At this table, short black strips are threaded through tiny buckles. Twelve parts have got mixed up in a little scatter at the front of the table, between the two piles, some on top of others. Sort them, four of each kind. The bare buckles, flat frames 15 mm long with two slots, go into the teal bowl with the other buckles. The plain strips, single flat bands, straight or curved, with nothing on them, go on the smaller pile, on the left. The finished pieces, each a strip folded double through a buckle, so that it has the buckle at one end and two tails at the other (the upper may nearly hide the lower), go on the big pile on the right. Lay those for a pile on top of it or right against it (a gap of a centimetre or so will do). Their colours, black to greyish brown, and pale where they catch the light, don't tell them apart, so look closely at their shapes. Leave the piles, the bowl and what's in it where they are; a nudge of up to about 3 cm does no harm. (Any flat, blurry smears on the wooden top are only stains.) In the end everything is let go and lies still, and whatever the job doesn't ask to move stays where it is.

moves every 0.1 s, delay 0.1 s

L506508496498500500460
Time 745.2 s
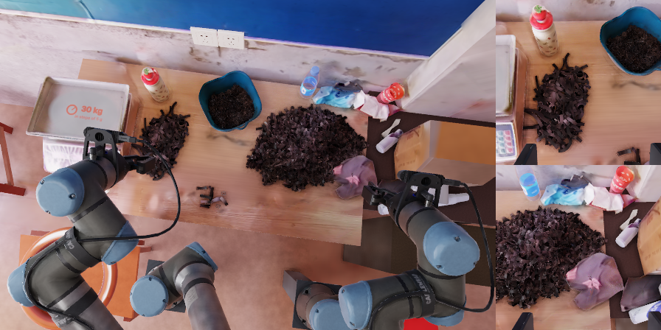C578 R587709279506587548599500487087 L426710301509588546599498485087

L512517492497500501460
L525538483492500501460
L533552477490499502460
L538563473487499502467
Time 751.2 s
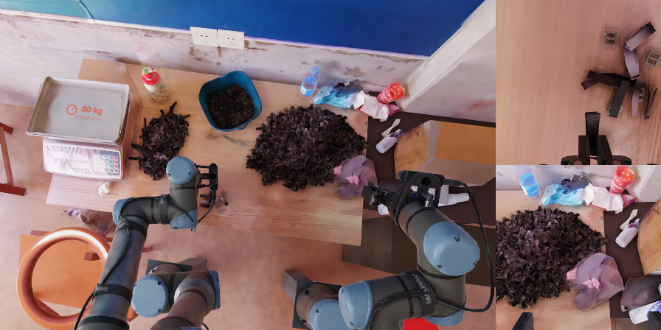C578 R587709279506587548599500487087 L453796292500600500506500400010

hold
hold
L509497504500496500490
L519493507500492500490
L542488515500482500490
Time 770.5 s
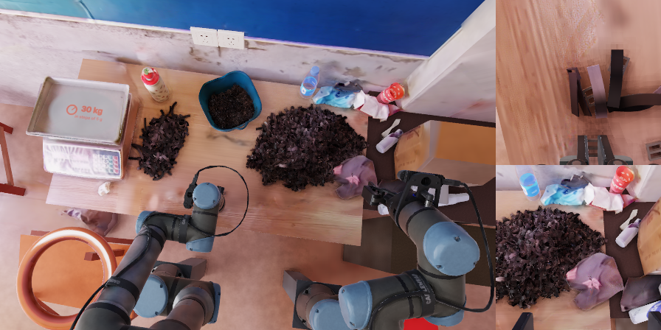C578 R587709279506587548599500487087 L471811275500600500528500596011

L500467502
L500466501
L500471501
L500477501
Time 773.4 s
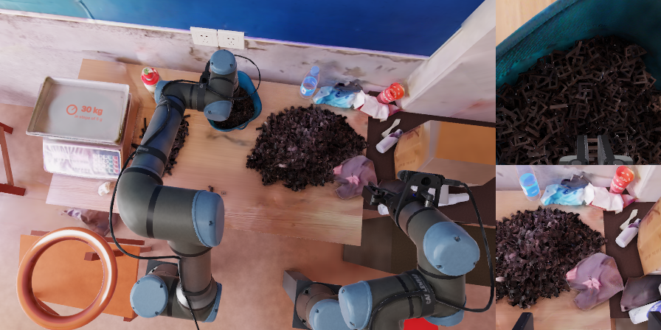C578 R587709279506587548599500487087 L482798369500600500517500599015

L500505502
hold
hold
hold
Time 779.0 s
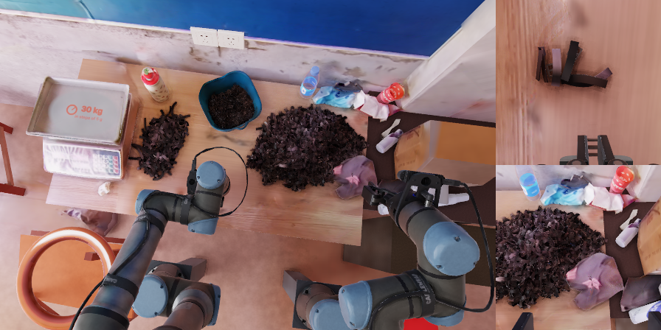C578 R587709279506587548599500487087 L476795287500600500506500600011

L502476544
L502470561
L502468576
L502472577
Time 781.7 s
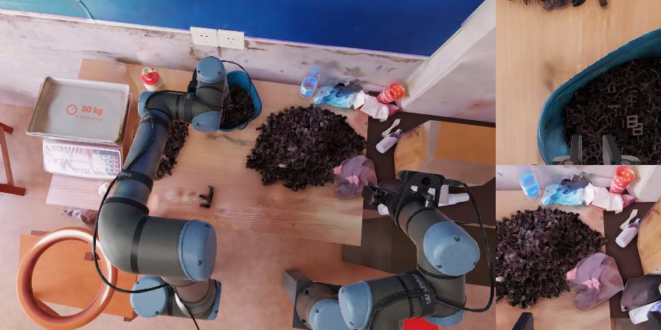C578 R587709279506587548599500487087 L475781351500600500509500600020

L482495422
L482507421500501500500
L482512422
L482520423
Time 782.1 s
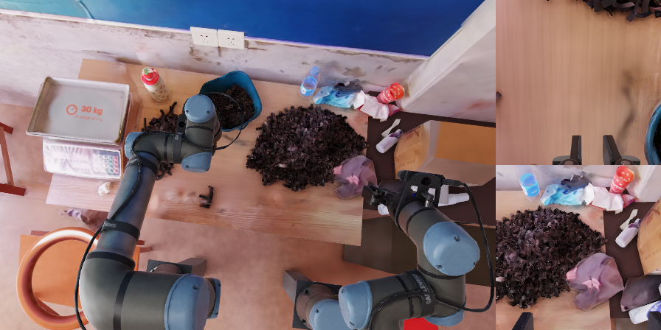C578 R587709279506587548599500487087 L469781323500600500510500600020

L482524424
L482529426
L483531427501501500500
L485531434
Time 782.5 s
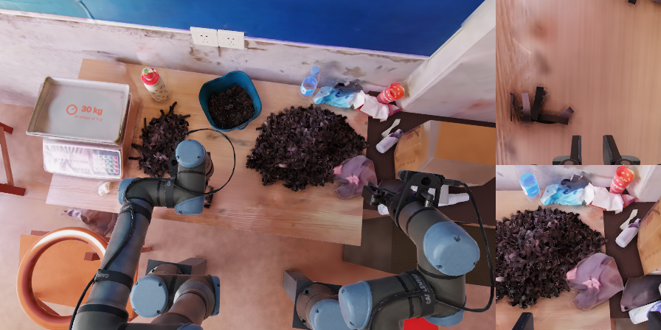C578 R587709279506587548599500487087 L463790296500600500510500600020

L487530442
L490523461
L493517473
L497507489
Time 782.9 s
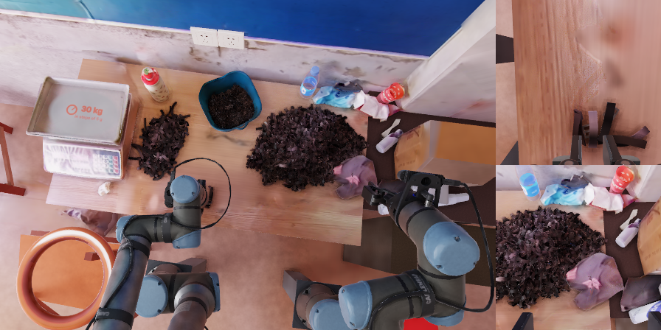C578 R587709279506587548599500487087 L458800277500600500511500599020

L499503494
hold
hold
L499505500
L499510500
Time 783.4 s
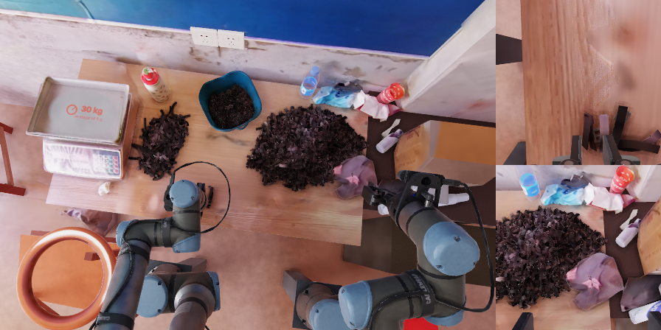C578 R587709279506587548599500487087 L458801275500600500511499599020

L499517500
L499520499
L499519499
L499517499
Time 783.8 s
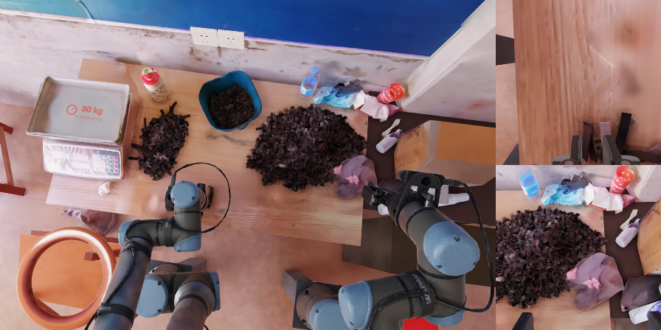C578 R587709279506587548599500487087 L458806275500600501511499599020

L500512499
L500509499
L500504499
hold
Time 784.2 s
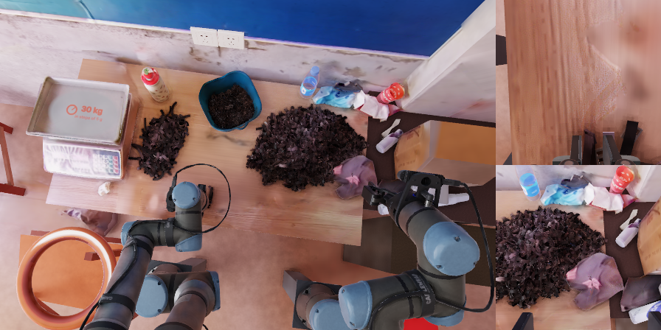C578 R587709279506587548599500487087 L457810276500600501511499599020

L500500499499500500480
L500500499499500500480
L500500499499500500480
L500500500500500500491
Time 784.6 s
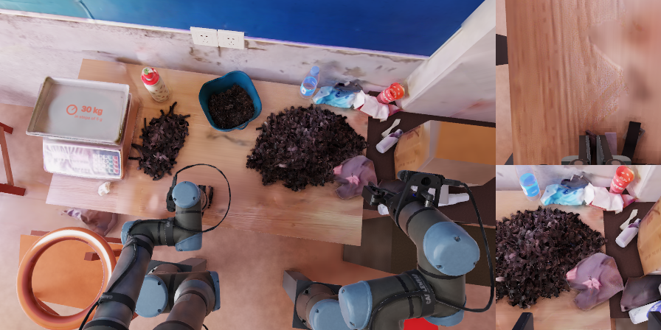C578 R587709279506587548599500487087 L457811275500600500511500599009

L500496500500500500491
L500493500500500500491
L500483500
L500476501
L500469501
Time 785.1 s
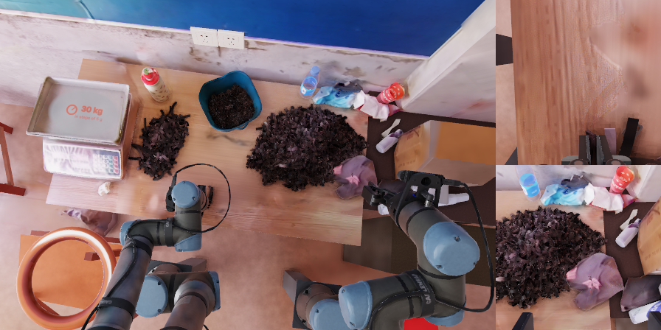C578 R587709279506587548599500487087 L457807275500600500511500599009

L500469500
L500474500
L500480500
L500490501
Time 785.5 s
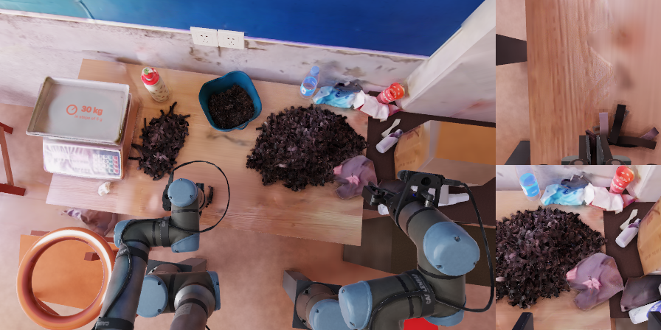C578 R587709279506587548599500487087 L457797275500600500511500599009

L500495501
hold
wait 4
L508496505500506500491
L516493510500512500491
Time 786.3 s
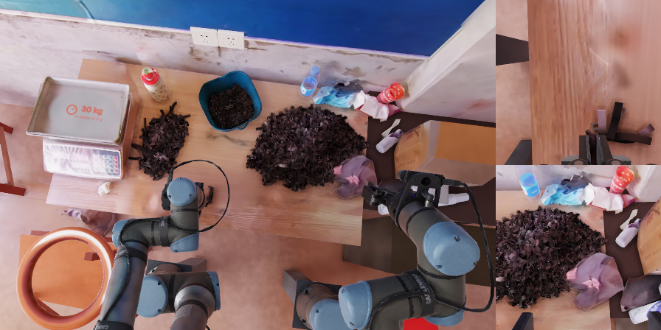C578 R587709279506587548599500487087 L458795275500600500511500599009

L535489522500527500491
L548488530500537500491
L559489537500544500491
L559492538500544500491
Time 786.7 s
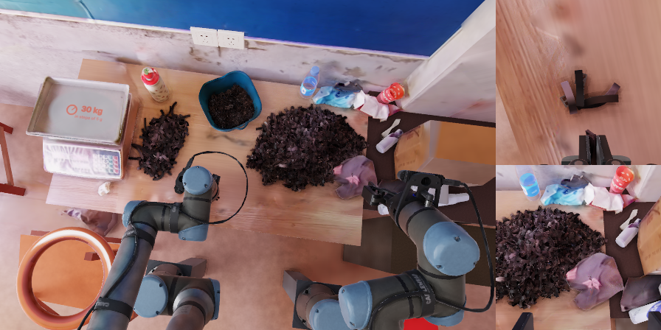C578 R587709279506587548599500487087 L470791284500600500544500590009

L559496538500544500491
L559497538500544500491
L560500537500544500491
L560502537500544500491
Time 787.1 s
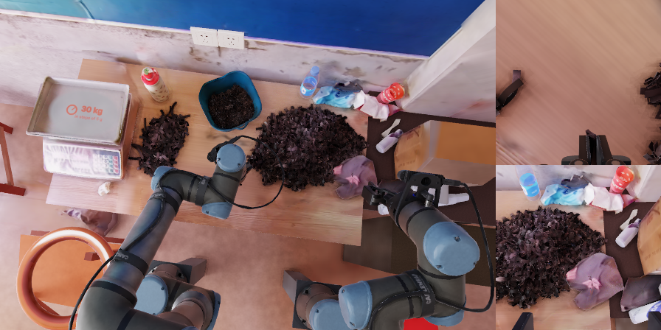C578 R587709279506587548599500487087 L491789298500600500584500554009

L559506537500544500491
L559508537500543500491
L551512532500538500491
L543514527500533500491
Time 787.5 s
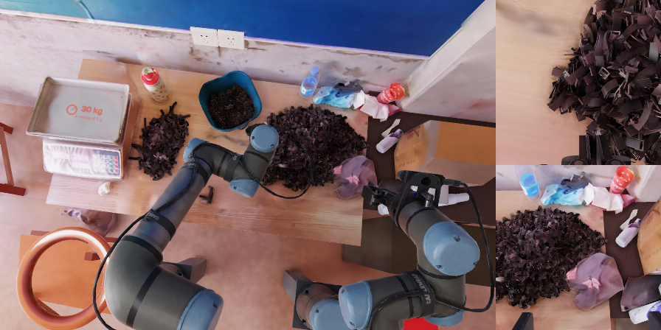C578 R587709279506587548599500487087 L513791312500600500600500502009

L527514516500519501514
L518511511500509500513
L507507504500501500513
L503503502500500500505
